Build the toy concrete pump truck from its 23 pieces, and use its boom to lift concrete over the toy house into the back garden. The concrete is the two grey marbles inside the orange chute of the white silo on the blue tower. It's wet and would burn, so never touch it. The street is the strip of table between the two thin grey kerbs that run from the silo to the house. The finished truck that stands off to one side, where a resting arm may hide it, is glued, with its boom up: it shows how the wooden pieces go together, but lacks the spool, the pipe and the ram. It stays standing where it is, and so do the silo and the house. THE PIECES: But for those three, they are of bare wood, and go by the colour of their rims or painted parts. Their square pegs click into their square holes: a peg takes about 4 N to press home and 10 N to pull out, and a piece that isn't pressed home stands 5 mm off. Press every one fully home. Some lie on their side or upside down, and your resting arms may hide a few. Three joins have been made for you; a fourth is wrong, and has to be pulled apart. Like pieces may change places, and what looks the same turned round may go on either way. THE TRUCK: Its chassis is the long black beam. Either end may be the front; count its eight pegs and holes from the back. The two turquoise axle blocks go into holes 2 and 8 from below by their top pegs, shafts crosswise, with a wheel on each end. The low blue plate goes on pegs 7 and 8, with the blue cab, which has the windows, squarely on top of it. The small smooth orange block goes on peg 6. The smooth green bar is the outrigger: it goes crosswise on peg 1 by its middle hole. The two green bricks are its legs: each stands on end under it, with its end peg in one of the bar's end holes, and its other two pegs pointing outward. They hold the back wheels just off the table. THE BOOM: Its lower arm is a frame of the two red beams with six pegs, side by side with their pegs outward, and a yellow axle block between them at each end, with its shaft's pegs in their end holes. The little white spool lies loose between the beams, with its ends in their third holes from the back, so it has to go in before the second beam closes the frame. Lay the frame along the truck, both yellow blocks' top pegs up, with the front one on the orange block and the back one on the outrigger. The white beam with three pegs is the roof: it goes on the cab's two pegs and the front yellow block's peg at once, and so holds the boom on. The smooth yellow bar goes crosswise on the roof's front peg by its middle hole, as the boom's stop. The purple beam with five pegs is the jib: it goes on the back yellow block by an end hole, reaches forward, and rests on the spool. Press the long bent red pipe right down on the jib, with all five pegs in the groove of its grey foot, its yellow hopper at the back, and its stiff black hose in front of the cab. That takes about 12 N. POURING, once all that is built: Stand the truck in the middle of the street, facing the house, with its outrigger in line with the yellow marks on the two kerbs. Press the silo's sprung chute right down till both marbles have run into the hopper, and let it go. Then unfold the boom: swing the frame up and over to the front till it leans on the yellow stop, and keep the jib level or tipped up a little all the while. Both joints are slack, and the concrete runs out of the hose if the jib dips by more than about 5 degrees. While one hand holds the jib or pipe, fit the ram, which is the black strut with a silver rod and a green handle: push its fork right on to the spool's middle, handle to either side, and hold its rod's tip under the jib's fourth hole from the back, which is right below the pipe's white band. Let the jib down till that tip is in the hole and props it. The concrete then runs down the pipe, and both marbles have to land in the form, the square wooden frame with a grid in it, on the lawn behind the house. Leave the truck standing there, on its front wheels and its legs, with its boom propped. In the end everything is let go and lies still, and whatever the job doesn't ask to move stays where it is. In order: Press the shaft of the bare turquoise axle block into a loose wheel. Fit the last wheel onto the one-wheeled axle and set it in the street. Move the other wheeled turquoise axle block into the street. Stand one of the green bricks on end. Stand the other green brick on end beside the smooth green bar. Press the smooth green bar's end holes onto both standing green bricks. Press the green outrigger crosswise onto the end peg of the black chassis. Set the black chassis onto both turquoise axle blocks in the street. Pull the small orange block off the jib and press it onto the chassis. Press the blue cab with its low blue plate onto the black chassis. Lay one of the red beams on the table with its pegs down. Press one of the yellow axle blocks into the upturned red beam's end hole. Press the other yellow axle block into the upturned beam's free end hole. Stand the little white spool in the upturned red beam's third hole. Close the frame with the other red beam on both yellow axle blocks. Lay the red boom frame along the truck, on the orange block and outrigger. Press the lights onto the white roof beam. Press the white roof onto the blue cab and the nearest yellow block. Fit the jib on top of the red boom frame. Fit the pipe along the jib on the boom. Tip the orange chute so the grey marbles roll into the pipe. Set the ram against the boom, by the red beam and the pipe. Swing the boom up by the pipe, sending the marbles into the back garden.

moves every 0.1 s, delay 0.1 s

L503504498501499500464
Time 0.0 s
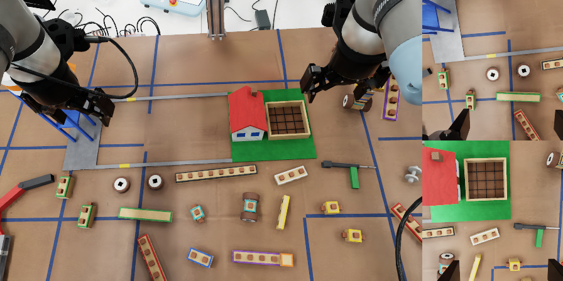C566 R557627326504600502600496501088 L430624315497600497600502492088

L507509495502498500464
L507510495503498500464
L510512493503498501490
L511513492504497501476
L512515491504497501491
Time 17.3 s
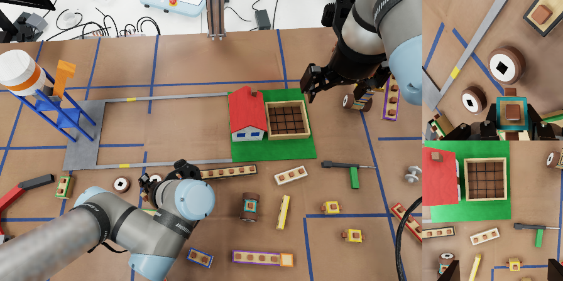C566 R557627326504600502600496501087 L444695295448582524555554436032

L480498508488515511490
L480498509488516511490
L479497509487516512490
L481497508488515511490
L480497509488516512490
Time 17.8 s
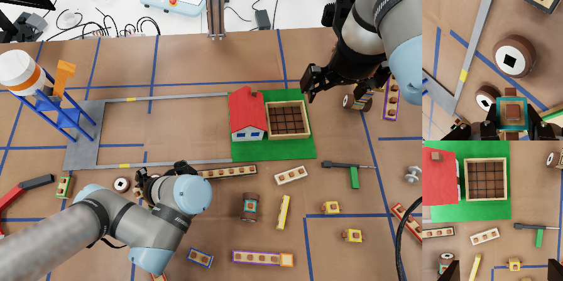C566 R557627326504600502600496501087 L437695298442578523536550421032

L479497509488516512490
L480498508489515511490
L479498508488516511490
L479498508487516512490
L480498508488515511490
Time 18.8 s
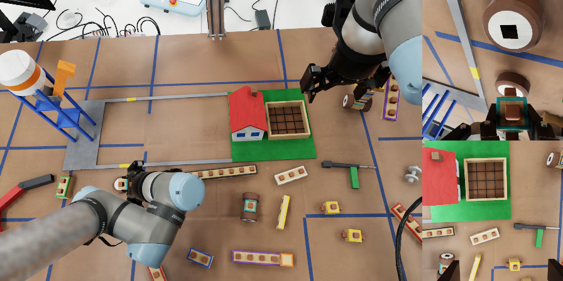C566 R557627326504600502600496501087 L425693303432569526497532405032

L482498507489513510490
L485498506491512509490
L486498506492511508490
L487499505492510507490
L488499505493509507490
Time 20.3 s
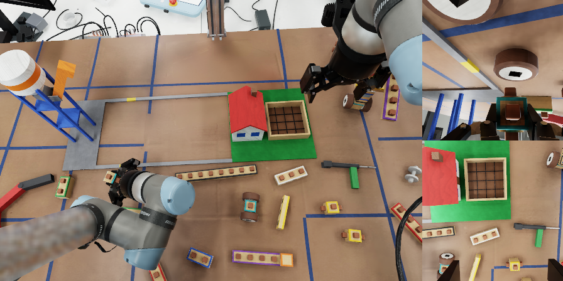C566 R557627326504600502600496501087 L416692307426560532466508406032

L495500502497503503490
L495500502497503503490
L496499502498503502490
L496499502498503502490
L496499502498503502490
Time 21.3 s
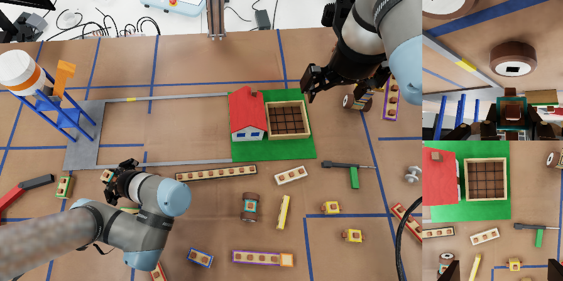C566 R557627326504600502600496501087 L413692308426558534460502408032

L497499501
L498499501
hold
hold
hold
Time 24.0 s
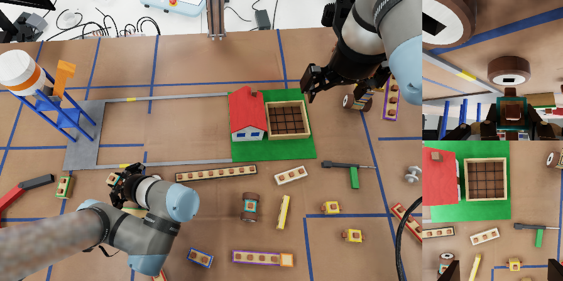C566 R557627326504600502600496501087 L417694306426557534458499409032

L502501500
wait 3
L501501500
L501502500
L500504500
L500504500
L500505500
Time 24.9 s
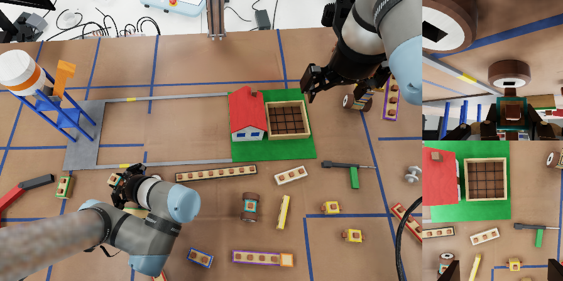C566 R557627326504600502600496501087 L418695306426557534458500409032

L500505500
L500505500
L500505500
L500503500
L500503500
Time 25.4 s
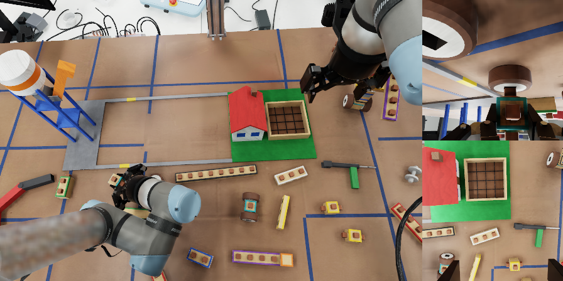C566 R557627326504600502600496501087 L418696306426557534458500409032

L500503500
L500504500
L500503500
L500503500
L499503500
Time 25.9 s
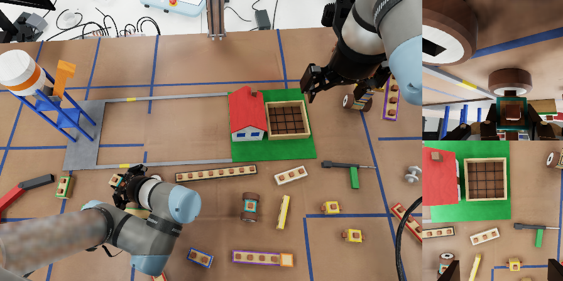C566 R557627326504600502600496501087 L418697306426557534458500409032

L499504500
L499503500
L499504499
L499504499
L499503499
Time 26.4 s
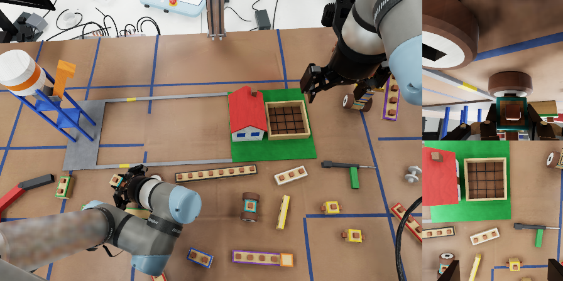C566 R557627326504600502600496501087 L418698306426557535458500409032

L499503499
L499502499
hold
hold
hold
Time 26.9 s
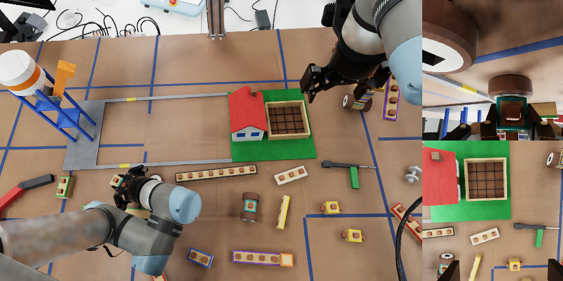C566 R557627326504600502600496501087 L418699306426557534458500409032

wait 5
L501500500500501500516
L501499500500501500516
L501499500500501500516
L500500500500501500516
L500500500500500500514
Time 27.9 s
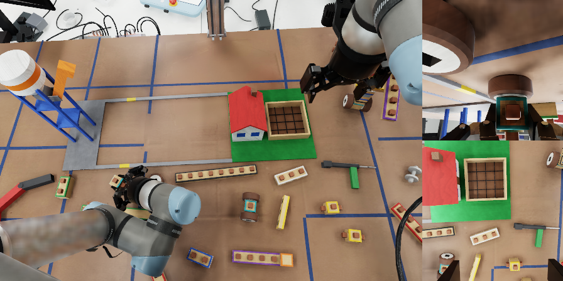C566 R557627326504600502600496501087 L418699305426557535457499410040

hold
hold
hold
hold
hold
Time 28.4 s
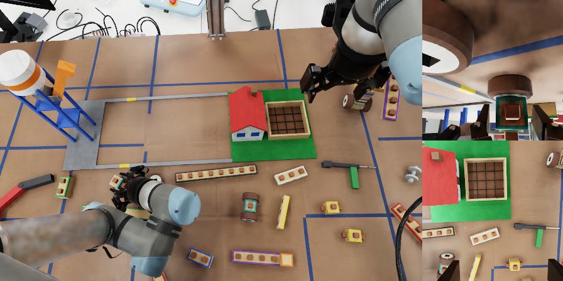C566 R557627326504600502600496501087 L418699305426557535457499410048

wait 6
L504497499
L507494497
L515488494
L522483491500501500500
L525483490500505500524
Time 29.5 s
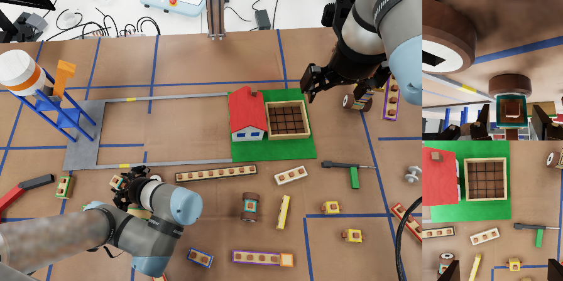C566 R557627326504600502600496501087 L419698305426558534457499410048

L526485491499508499524
L523489493499509499524
L523494494498515498524
L523498495497519498512
L518500497498518498500
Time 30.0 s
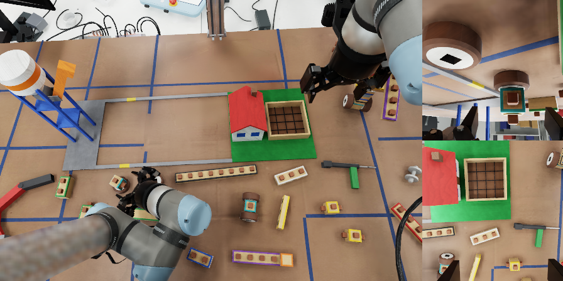C566 R557627326504600502600496501087 L427694302429558540450499413072

L519501497497520497500
L520503497497522497500
L516503498497519498500
L518503498497520498500
L518503498497521498500
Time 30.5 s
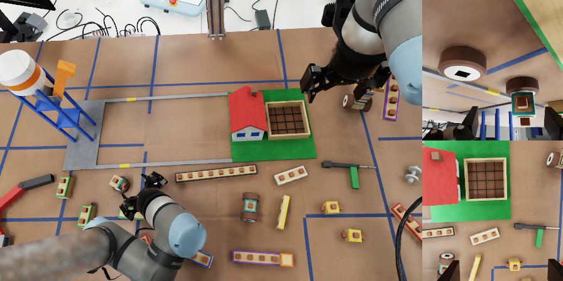C566 R557627326504600502600496501087 L433694302441562552433498426071

L517503498497519498500
L517503498497519498500
L516503498497519498500
L515502498497518498500
L512502498497516498500
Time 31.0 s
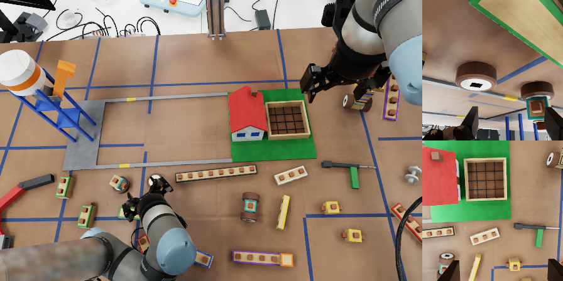C566 R557627326504600502600496501087 L438695301454565561419498441071

L512502498497514498500
L511502498498513498500
L510502498498512498500
L509502498498511499500
L508502499498511499500
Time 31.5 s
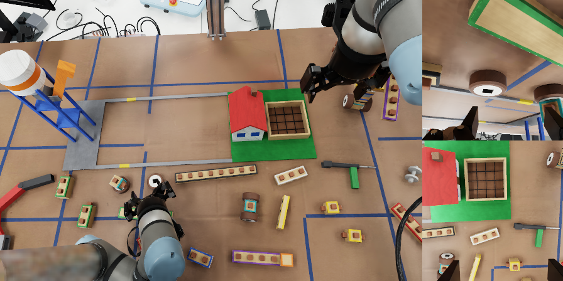C566 R557627326504600502600496501087 L442695301465567565411498454071

L507502499498510499500
L507502499498509499500
L506502499499508499500
L506502499499507499500
L505502499499506499500
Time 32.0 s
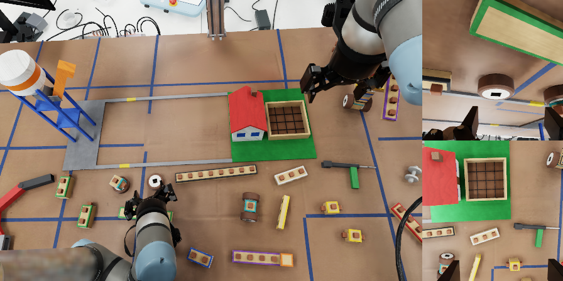C566 R557627326504600502600496501087 L444695301472568567407499463071

L504502499499505499500
L504501499499505500500
L504501498499505500500
L504501498499505500500
L504501498499505499500
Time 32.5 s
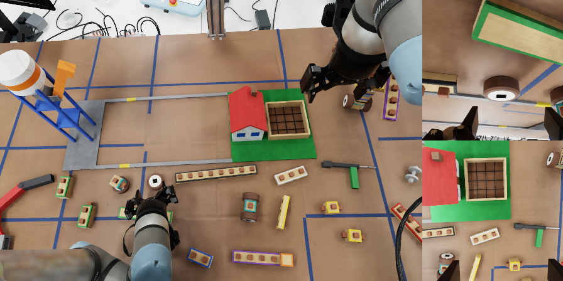C566 R557627326504600502600496501087 L446696300477569568405499469071

L503502499499505499500
L502501499499504499500
L502501499499504500500
L502501499499504500500
L503501499499504500500
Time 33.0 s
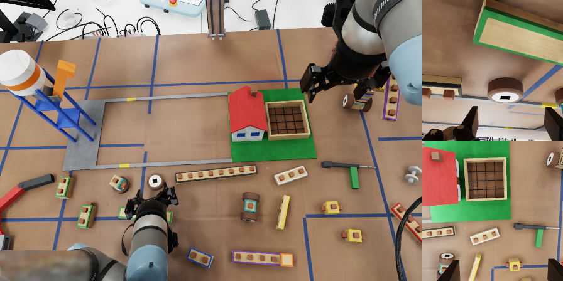C566 R557627326504600502600496501087 L447696300481570569404500473071

L503501499499504500500
L502501499
hold
hold
hold
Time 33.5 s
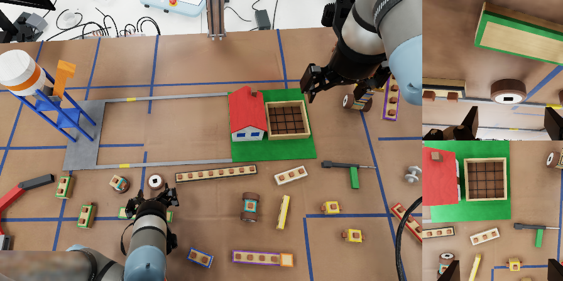C566 R557627326504600502600496501087 L448696300483570569403499477071

hold
L499502502
L498504504
L498507507
L497510509
L497511510
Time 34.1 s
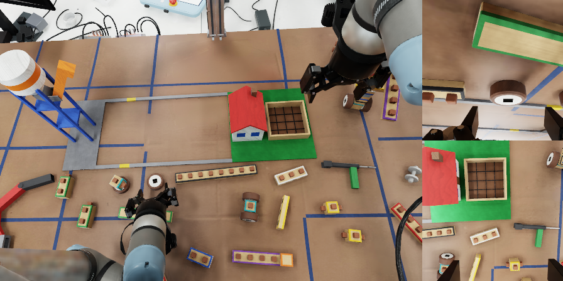C566 R557627326504600502600496501087 L448697301483571569403499477071

L497511510
L498510510
L498509509
L498508509
L498508508
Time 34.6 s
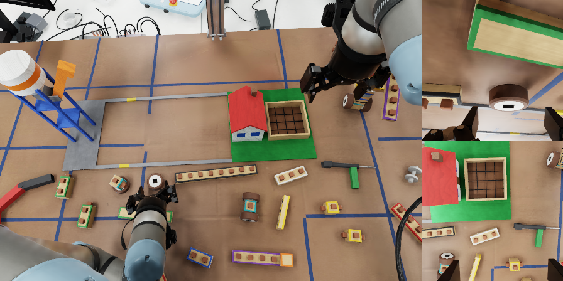C566 R557627326504600502600496501087 L447700303483571569403499477071

L498507508
L499506507
L499505506
L499505505
L499505505
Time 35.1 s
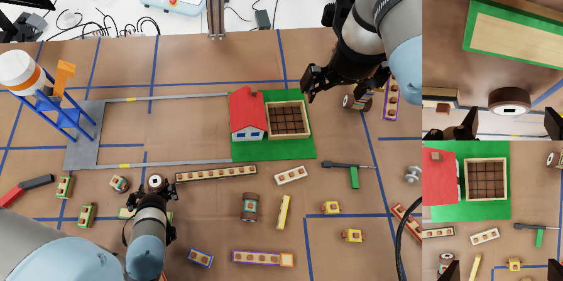C566 R557627326504600502600496501087 L446702305483571569403499477071

L499504504
L499504504
L499504504
L499503504
L500503504
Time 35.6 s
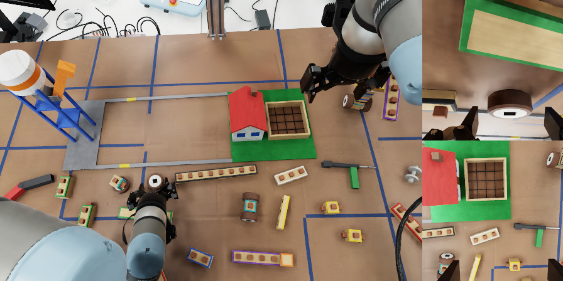C566 R557627326504600502600496501087 L446703306483571569403499477071

L500503504
L500503504
L500503503
L499503503
L499503503
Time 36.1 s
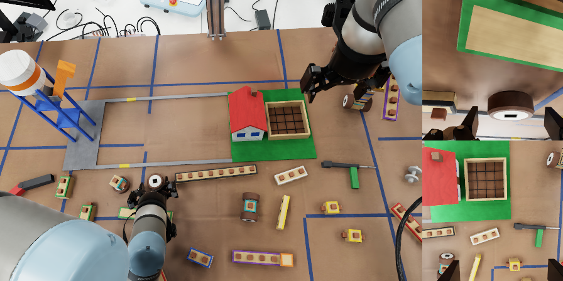C566 R557627326504600502600496501087 L446704307483571569403499477071

L499503503
L499503504
L500503503
L500502502
L500501502
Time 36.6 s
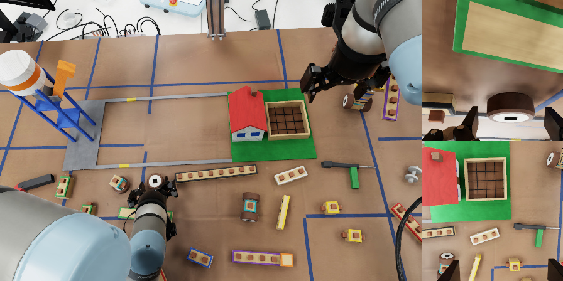C566 R557627326504600502600496501087 L446705308483571569403499477071

hold
L500500501500500499460
L500500501500500499460
L500501500500500500460
hold
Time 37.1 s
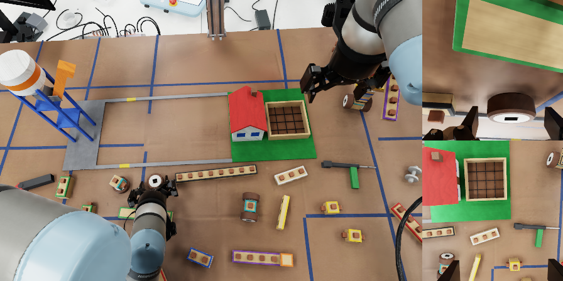C566 R557627326504600502600496501087 L446705309484571569403500477065

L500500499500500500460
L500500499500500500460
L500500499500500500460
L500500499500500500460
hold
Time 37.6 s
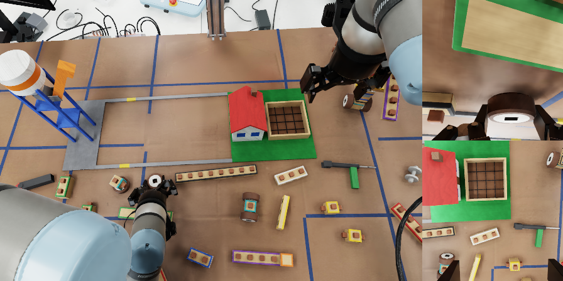C566 R557627326504600502600496501087 L446705309484570569403500477051

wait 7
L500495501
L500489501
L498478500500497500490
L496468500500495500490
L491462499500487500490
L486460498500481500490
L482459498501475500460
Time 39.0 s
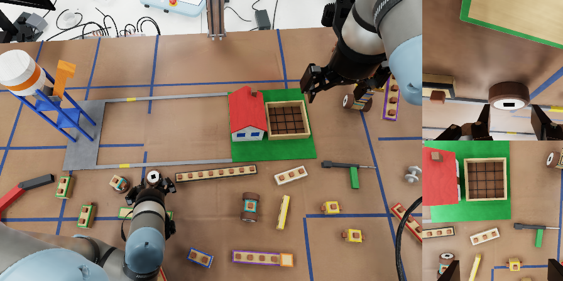C566 R557627326504600502600496501087 L445699308480571568404500473043

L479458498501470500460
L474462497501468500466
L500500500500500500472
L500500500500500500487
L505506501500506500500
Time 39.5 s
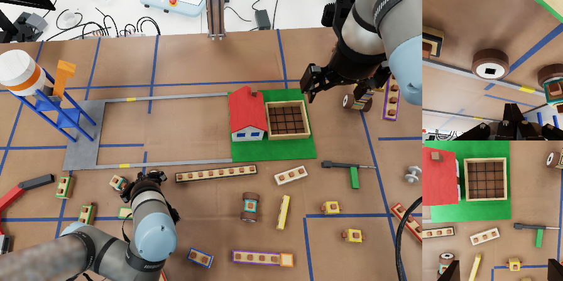C566 R557627326504600502600496501087 L439689308464571561414500450001

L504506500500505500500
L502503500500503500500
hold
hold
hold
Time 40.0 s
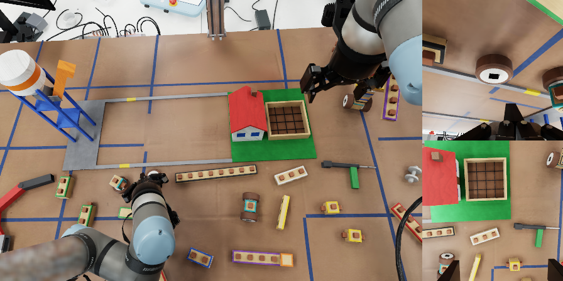C566 R557627326504600502600496501087 L440691308467571562411500454000

hold
L502502499500502500540
L505504497500504500540
L505505497500504500540
L507506496500505500540
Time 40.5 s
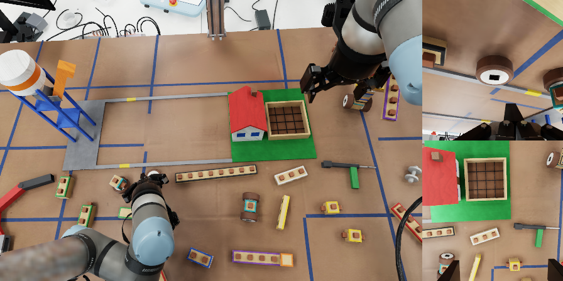C566 R557627326504600502600496501087 L441691308468571563411500455006

L507506496500505500540
L508506495500505500540
L508506495500505500531
L507505495500505500532
L507505496500504500523
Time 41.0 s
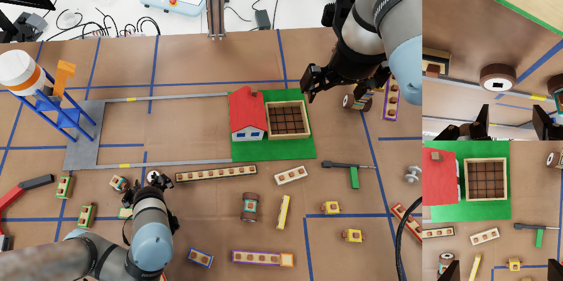C566 R557627326504600502600496501087 L443693306471571564408500460056

L506504496500504500509
L506504497500504500500
L505504497500503500500
L505503497500503500500
L505503497
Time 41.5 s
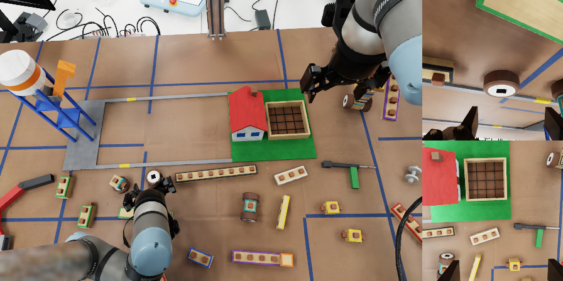C566 R557627326504600502600496501087 L444694305474571566407500464072

L504503497500503500500
L503502498
L503502498
L503502498
L503502498501502500500
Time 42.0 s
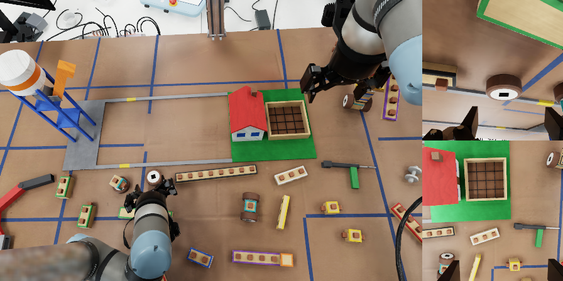C566 R557627326504600502600496501087 L445695305476571566406500466072

L503502498
L504502498500502500500
L504502498500502500500
L504503498
L504503498500503500500
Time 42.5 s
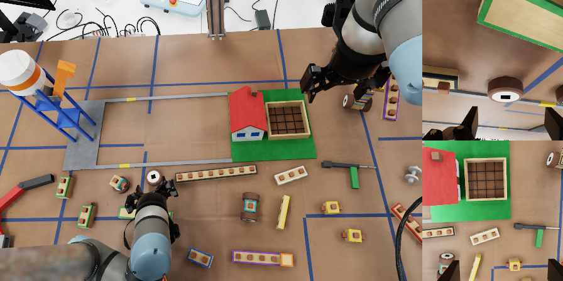C566 R557627326504600502600496501087 L446696304477571567405500467072

L503502498
L502501499
hold
hold
hold
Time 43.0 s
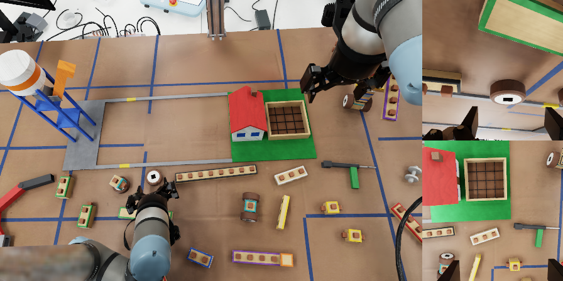C566 R557627326504600502600496501087 L447696304479571567405500470072

hold
L500502502
L499504504
L498507507
L497509509
L497510510
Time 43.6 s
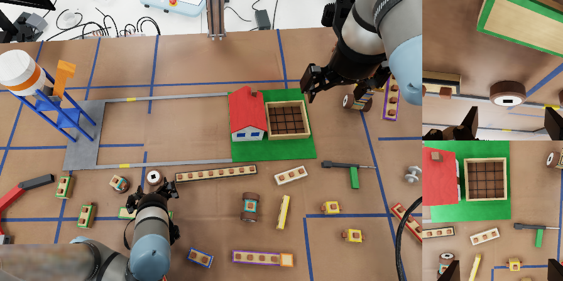C566 R557627326504600502600496501087 L446697304479571567405500470072

L497510510
L497509510
L497509510501500501500
L498508509
L498507508
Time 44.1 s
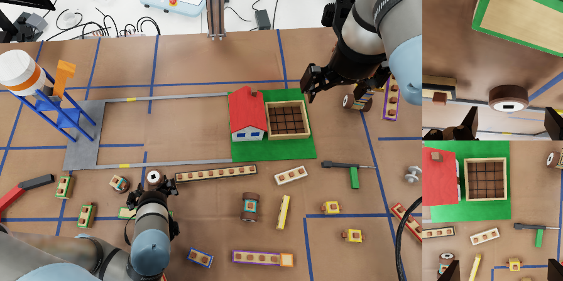C566 R557627326504600502600496501087 L445700307478571567405500470072

L498506508
L498506507
L498505506
L498504505
L499504505
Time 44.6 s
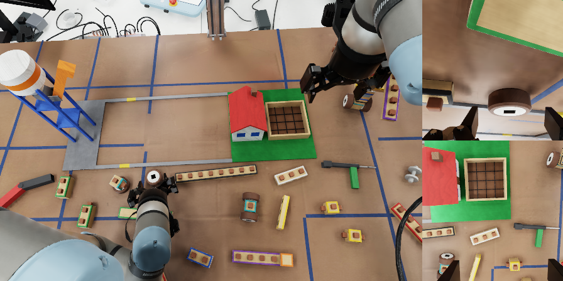C566 R557627326504600502600496501087 L445702309478570568405499470072

L499503505
L499503505
L499503504
L499503504
L499503504
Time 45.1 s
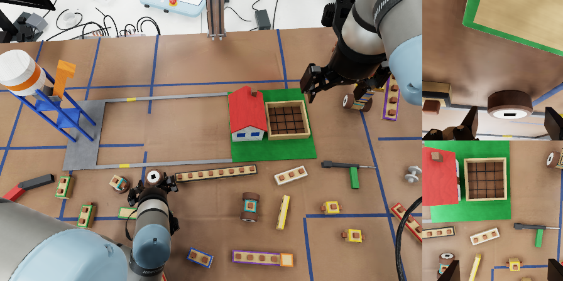C566 R557627326504600502600496501087 L444703310478570568405499470072

L499503504
L500503504
L500502503
L500502503
L499502503
